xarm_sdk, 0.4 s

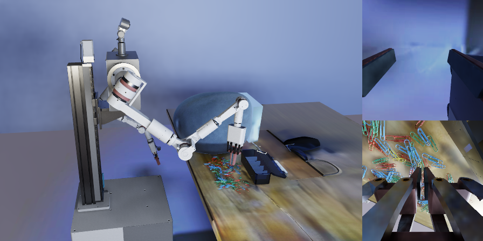R 573 -402 55, -9 -7 -99, 65 -76 -1, 4. L 284 431 -336, 30 0 -95, 1 -100 0, 78. Base. Camera 25 -1959 873, 17 92 -34, 98 -18 0
right.set_servo_cartesian([572.7, -402.3, 55.0, -179.5, 6.5, 40.8])
right.set_gripper_position(41)
left.set_servo_cartesian([283.9, 431.4, -335.8, 180.0, -17.7, 0.3])
left.set_gripper_position(850)
base.move(0.0, 0.0, 0.0)

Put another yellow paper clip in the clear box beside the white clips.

right.set_servo_cartesian([564.6, -405.1, 48.2, -179.6, 7.5, 39.9])
right.set_gripper_position(32)
left.set_servo_cartesian([283.9, 431.5, -336.0, 180.0, -17.7, 0.4])
